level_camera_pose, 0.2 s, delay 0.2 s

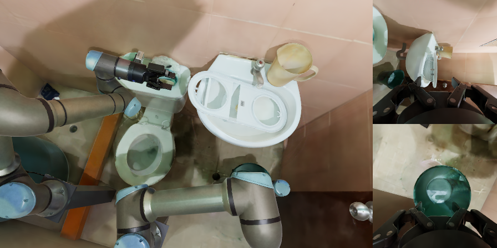R 437 1305 4, -2 100 -1, -17 0 99, 87. L -51 720 404, 96 21 -17, 21 -98 -1, 88. Camera 1660, 0 95 31, 100 0 0
R609826251498600499483500599087 L487680351596521483521402499088

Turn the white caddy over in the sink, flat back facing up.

done
